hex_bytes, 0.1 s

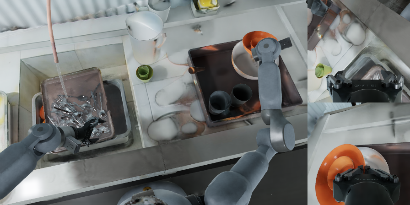R 601 993 686, 48 76 45, 31 33 -89, 3. L -234 1004 280, 47 82 33, -39 53 -75, 90. Camera 1253, 0 92 38, 100 0 0

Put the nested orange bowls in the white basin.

7F38288B97D881980EFFF8008008008008008001C7
